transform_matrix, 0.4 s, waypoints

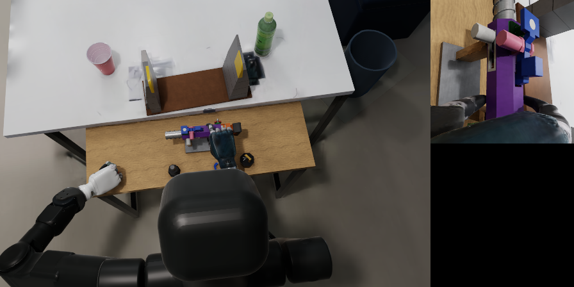R 448 -20 62, 64 49 -60, 69 -1 73, 40, tips -19 92 158, -25 153 172, -25 101 110, -42 106 103, -57 111 98. L 356 345 -37, 49 11 -86, 17 -99 -3, 46, tips 7 88 166, 3 145 183, 26 102 112, 42 102 104, 58 110 101. Camera 7 -12 1219, 32 -2 -95, -11 -99 -1
right matrix: -0.349 0.687 0.637 0.448 0.873 -0.009 0.488 -0.020 0.341 0.727 -0.596 0.062; gripper: 0.040; thumb: -0.019 0.092 0.158; index: -0.025 0.153 0.172; middle: -0.025 0.101 0.110; ring: -0.042 0.106 0.103; little: -0.057 0.111 0.098
left matrix: 0.854 0.165 0.494 0.356 0.129 -0.986 0.108 0.345 0.505 -0.028 -0.863 -0.037; gripper: 0.046; thumb: 0.007 0.088 0.166; index: 0.003 0.145 0.183; middle: 0.026 0.102 0.112; ring: 0.042 0.102 0.104; little: 0.058 0.110 0.101

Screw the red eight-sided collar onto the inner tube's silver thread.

right gripper: 0.000; thumb: -0.019 0.091 0.158; index: -0.025 0.154 0.172
left matrix: 0.855 0.191 0.482 0.360 0.159 -0.981 0.108 0.343 0.493 -0.016 -0.870 -0.012; gripper: 0.000; thumb: 0.007 0.087 0.166
